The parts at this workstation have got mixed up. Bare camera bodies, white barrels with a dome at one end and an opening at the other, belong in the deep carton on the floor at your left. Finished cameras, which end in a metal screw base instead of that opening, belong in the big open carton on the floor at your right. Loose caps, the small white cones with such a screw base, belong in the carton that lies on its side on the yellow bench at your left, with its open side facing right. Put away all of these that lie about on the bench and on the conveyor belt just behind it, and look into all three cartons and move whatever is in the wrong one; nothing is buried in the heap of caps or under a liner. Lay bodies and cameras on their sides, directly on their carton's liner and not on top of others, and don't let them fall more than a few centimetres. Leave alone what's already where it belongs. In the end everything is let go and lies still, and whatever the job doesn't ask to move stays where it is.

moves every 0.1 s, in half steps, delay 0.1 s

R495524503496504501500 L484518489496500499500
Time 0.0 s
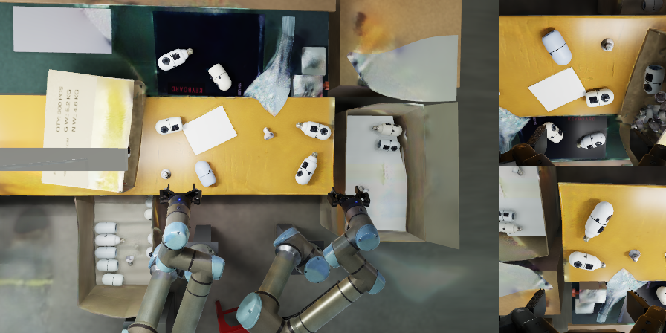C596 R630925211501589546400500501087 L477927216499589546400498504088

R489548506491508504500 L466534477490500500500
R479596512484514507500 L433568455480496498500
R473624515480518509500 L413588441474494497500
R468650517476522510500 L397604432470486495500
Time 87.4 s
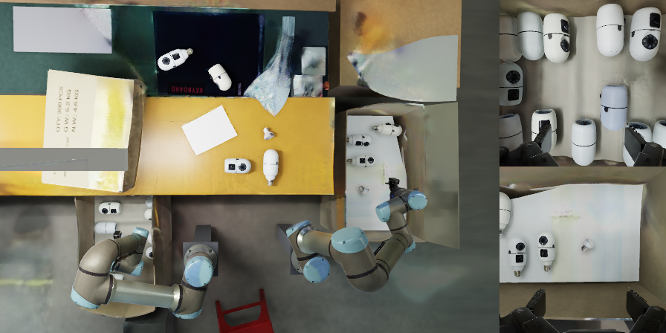C596 R711999194500600500498500400087 L384999130499599513498513401079

L534358569494500499500
L534360571
L536360572494500501505
L540362572496500501505
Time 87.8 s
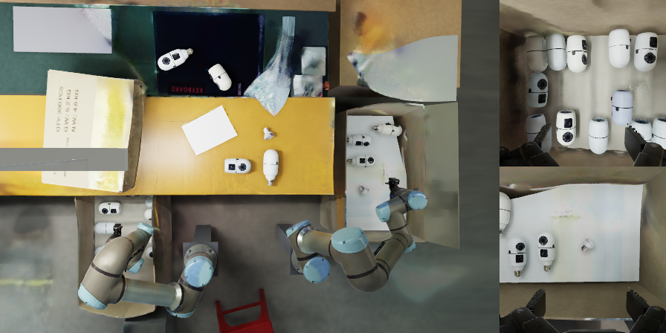C596 R711999194500600500498500400087 L390999143500600510498510401079

L546362573494500501505
L549366574
L557370576494500499500
L561374576
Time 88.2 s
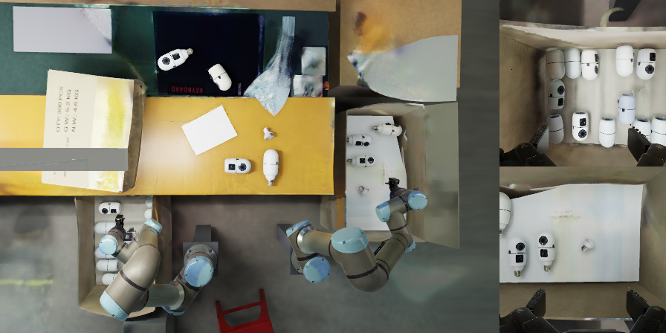C596 R711999194500600500498500400087 L399999156500600507498507400085

L573380576494500499500
L582384576
L596396576496500501500
L602404578496500501500
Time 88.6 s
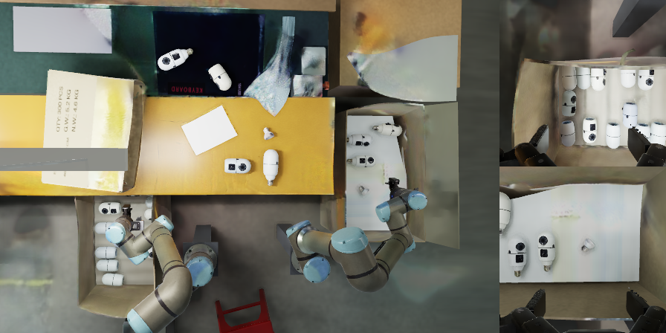C596 R711999194500600500498500400087 L412999170500600504498504400085

L616424576
L625434574
L633448571498500500500
L638454568
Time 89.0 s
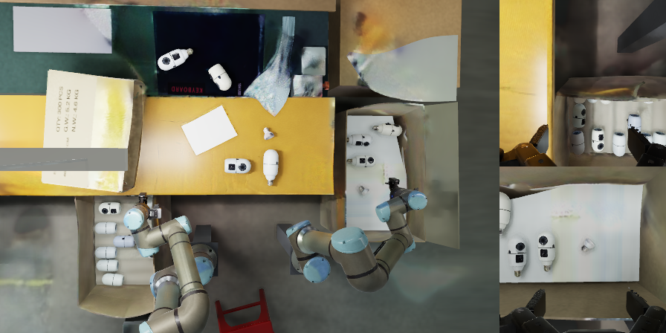C596 R711999194500600500498500400087 L433999184500600502498502400085

L640462566
L642464569
L642468567
L642470567498500500500
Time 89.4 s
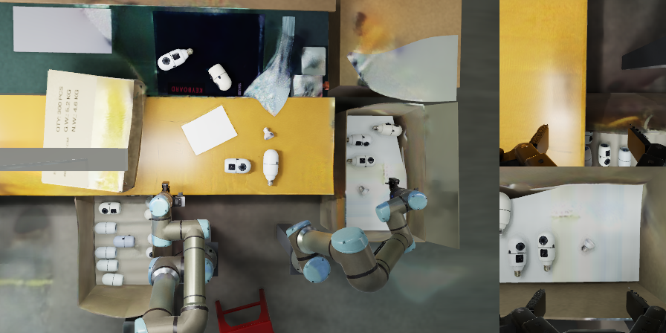C596 R711999194500600500498500400087 L459999196500600501498501400085

L645478565
L647482565
L650488560
L650490558
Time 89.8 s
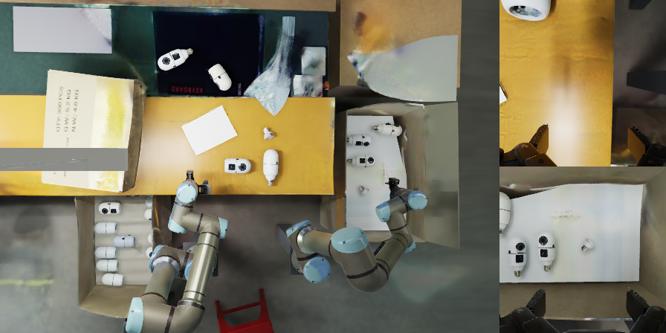C596 R711999194500600500498500400087 L485999208500600500498500400085

L650494556
L652496556
L651500552
L652502548
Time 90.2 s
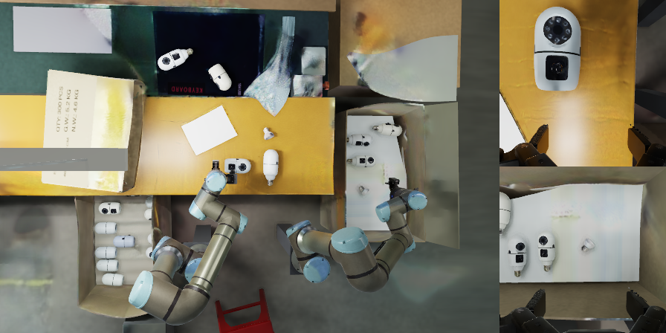C596 R711999194500600500498500400087 L513999218500600500498500400085

L621502536
L593502527
L543502512
L519502506
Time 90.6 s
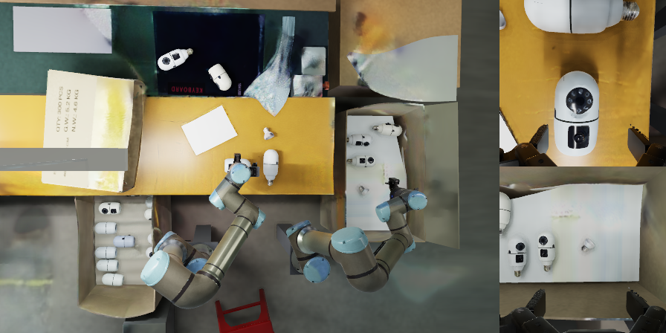C596 R711999194500600500498500400087 L533999225500600500498500400085

hold
hold
L501526508
L503552517500504500500
L501584514
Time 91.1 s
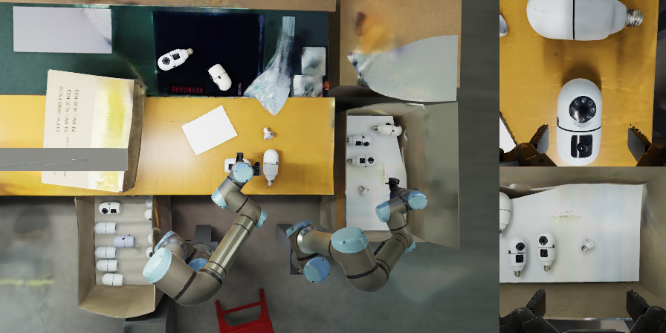C596 R711999194500600500498500400087 L535999226500600500498500400085

L499594506
L498578500
L498554500
L498524500
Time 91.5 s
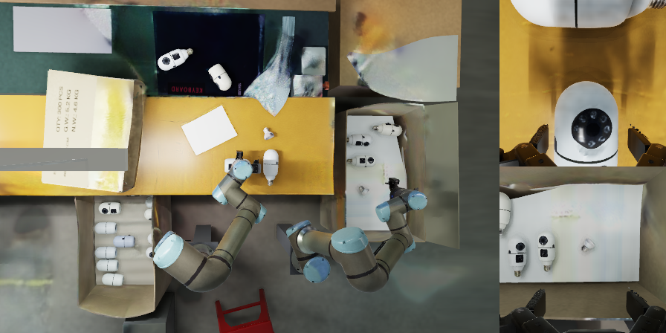C596 R711999194500600500498500400087 L535999227500600500496500400085

L496516497
L498504500
L498504500
L498500500500500500460
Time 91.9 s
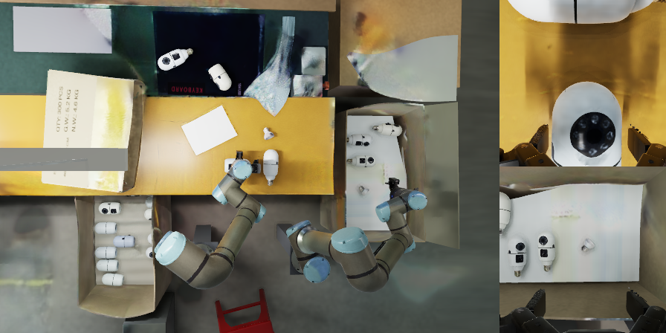C596 R711999194500600500498500400087 L535999227500600500496500400085

L498500500500500500460
L500498500500500500460
L500498500500500500460
L500500500500500500460
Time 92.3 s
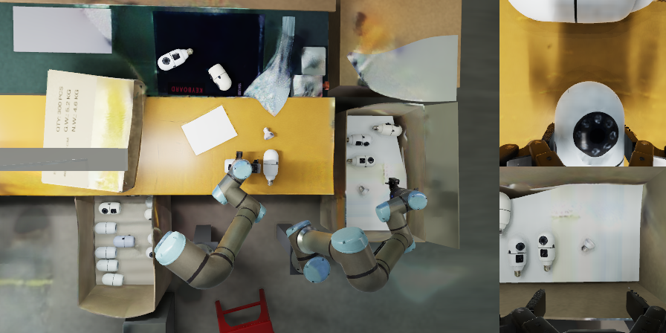C596 R711999194500600500498500400087 L535999227500600500496500400069

L500500500500500500460
hold
L496474499
L494448499
L460420487
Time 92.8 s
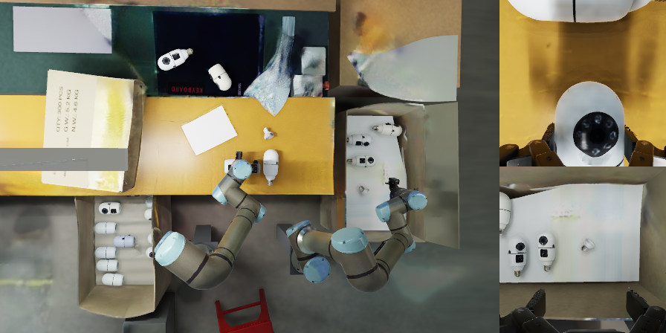C596 R711999194500600500498500400087 L535999227500600500496500400069

L427414475
L386420459
L371434452
L356464445
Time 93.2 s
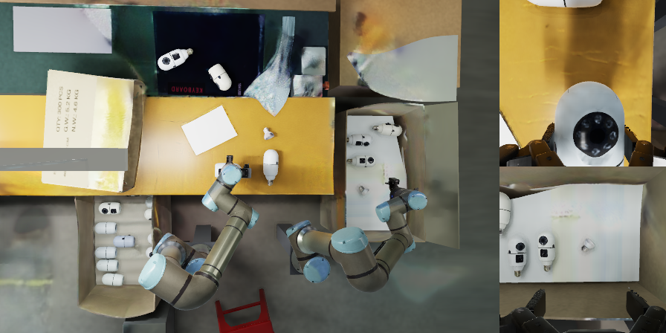C596 R711999194500600500498500400087 L521999222500600500496500400069

L352486440
L351508438
L351516438
L351524438
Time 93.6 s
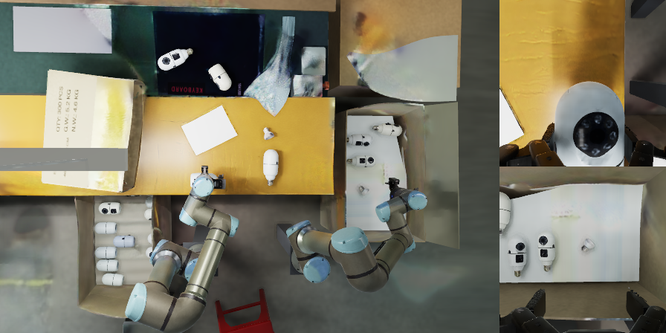C596 R711999194500600500498500400087 L494999211500600500496500400069

L351528438
L353532437
L355534437
L355538437
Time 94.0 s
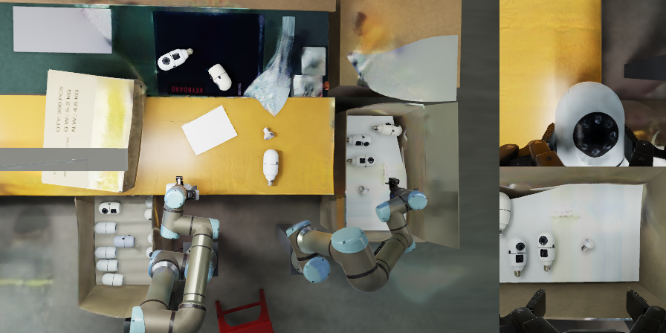C596 R711999194500600500498500400087 L467999200500600500496500400069

L355540435
L356544433
L358546431500498500490
L365556428
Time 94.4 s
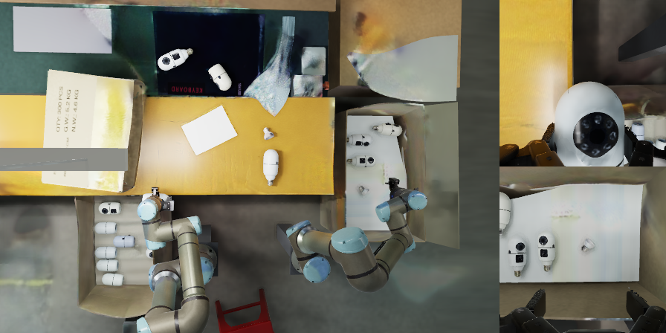C596 R711999194500600500498500400087 L440999189500600500496500400069

L369562425
L385578420
L395588416500498500490
L413602409
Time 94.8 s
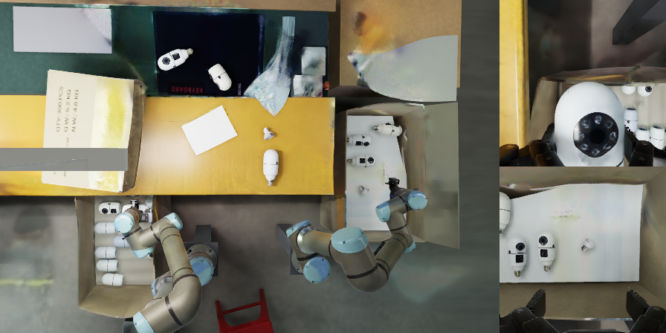C596 R711999194500600500498500400087 L418999175500600500497500400069

L420606406
L431612402
L434614403
L443618402
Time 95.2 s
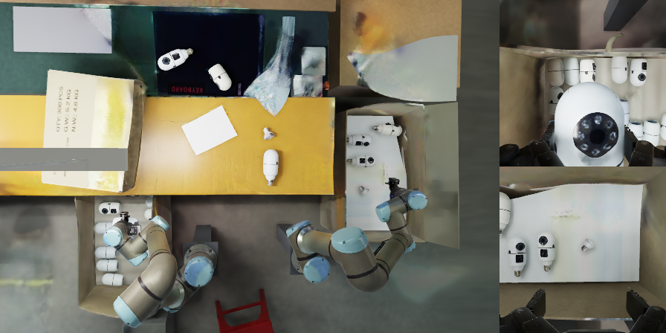C596 R711999194500600500498500400087 L403999158500600500498500400069

L447620401
L458620397
L460620395
L468620395
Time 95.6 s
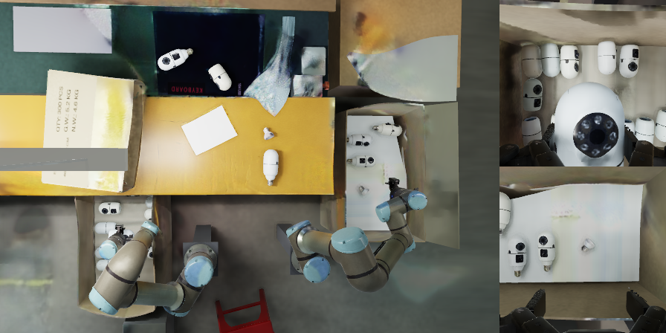C596 R711999194500600500498500400087 L394999139500600500498500400069

L470622395
L477622394
L477622392
L481620391
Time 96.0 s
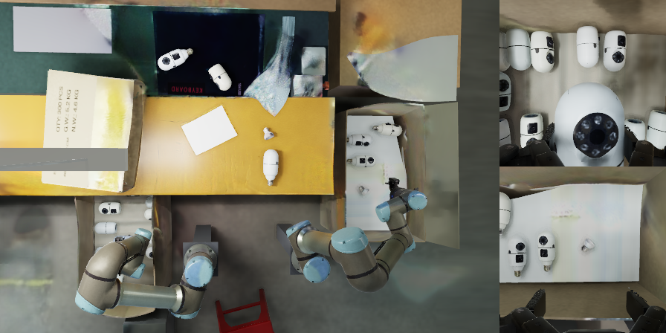C596 R711999194500600500498500400087 L389999120500600500498500400069

L483620391
L485620392
L487620392
L492596413
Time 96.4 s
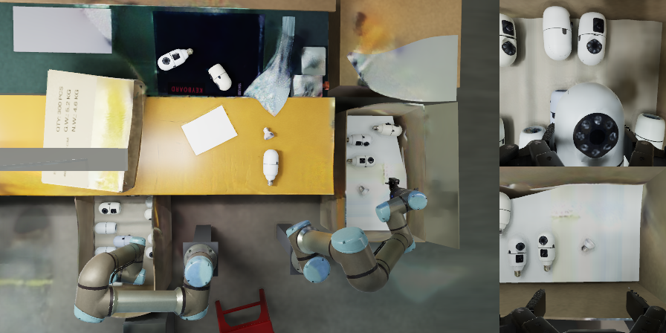C596 R711999194500600500498500400087 L385999100500600500498500400069

L496574434
L498536469
L501518486
hold
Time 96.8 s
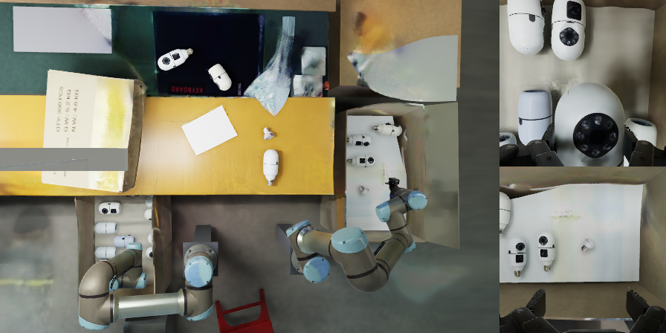C596 R711999194500600500498500400087 L384999090500600500498500400069

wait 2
L500524500
L500546500
L500588500
L500612500
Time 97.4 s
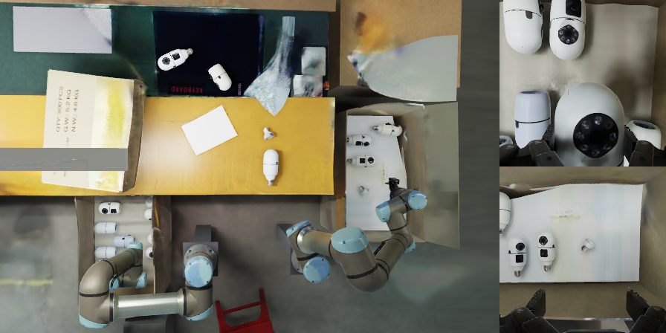C596 R711999194500600500498500400087 L384999090500600500498500400069

L500622500
L500612500
L502596500
L502590500
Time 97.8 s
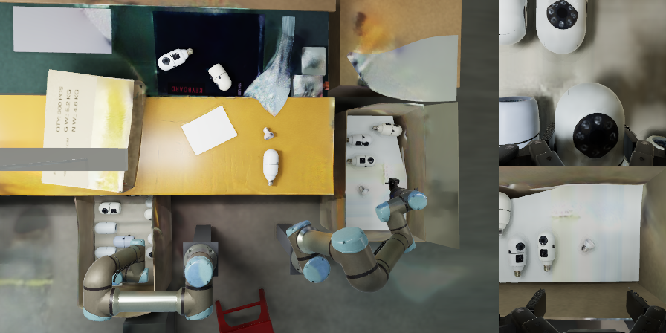C596 R711999194500600500498500400087 L384999090500600500498500400069

L502562500
L500544502
L500518502
L502512502
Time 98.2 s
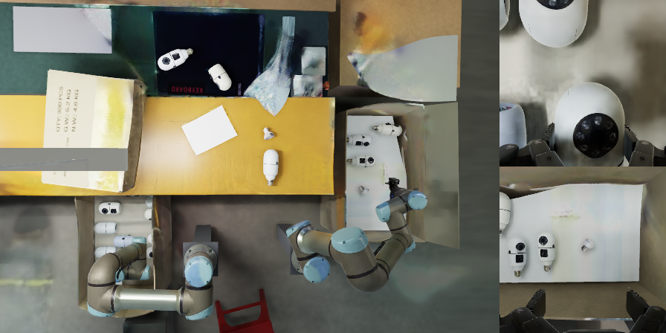C596 R711999194500600500498500400087 L384999090500600500498500400069

L502502500500500498514
L502502500500500498511
L500500500500500500511
L496498499500500502508
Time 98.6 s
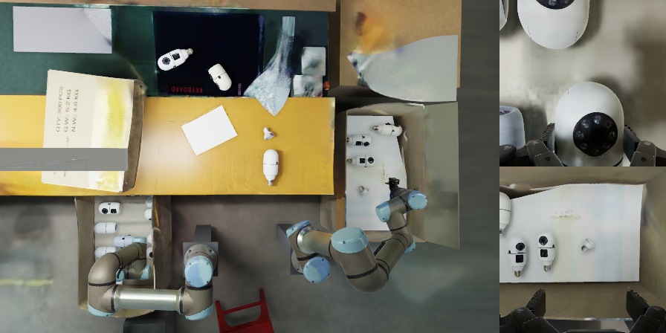C596 R711999194500600500498500400087 L385999090501600500498500400076

hold
hold
hold
hold
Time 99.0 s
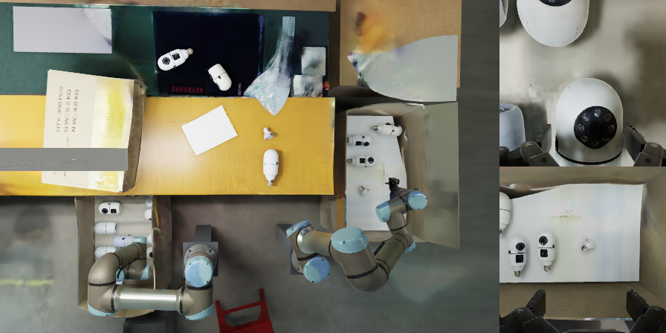C596 R711999194500600500498500400087 L384999090501600500498500400079

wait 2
L500470500
L498440500
L494390519
L491364537
L488346563
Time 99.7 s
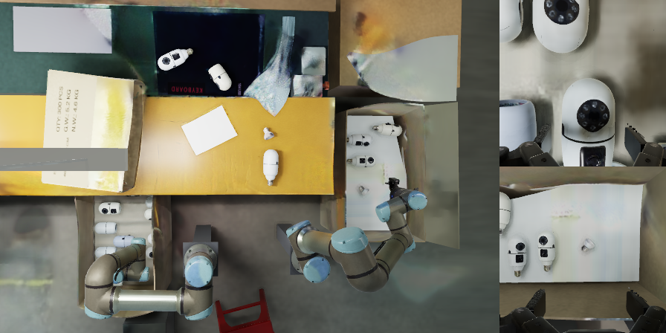C596 R711999194500600500498500400087 L384999091501600500498500400079

L485348572
L487352583500500500493
L491352582500500500493
L497352583500500500491
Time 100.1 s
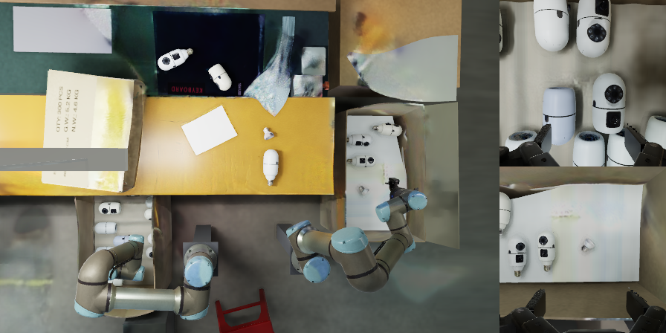C596 R711999194500600500498500400087 L382999104501600500498500400077

L499350583
L503352586
L503352586
L507352587
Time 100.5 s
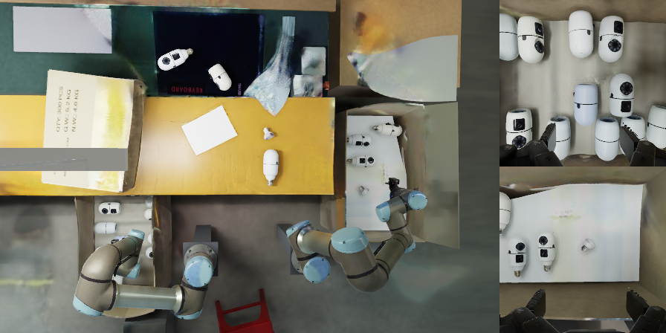C596 R711999194500600500498500400087 L382999119501600500498500400071

L508352587
L520358589500500500495
L530362593500500500495
L549370596500500500494
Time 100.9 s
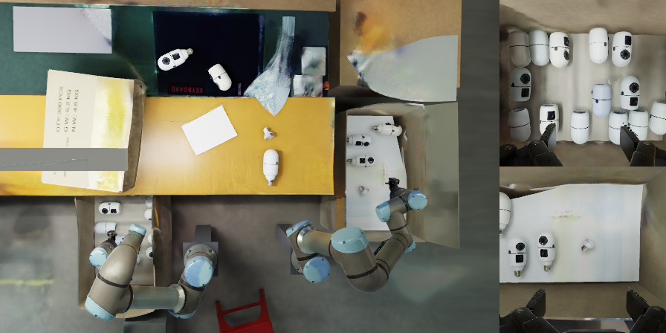C596 R711999194500600500498500400087 L385999135501600500498500400069

L559374600
L575386601
L583392603
L595404601
